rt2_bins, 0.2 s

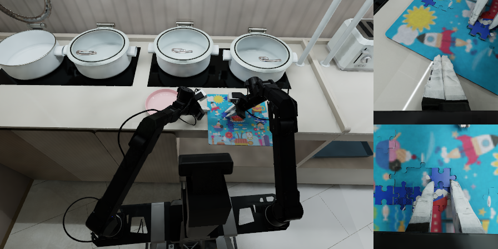R 451 -194 18, 6 67 -74, 100 -9 0, 24. L 489 -102 14, 36 -79 -50, -91 -41 -1, 0. Camera -113 44 809, 54 -4 -84, -6 -100 0

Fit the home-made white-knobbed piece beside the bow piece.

0 128 128 126 128 128 130 159 128 128 128 128 128 128 255
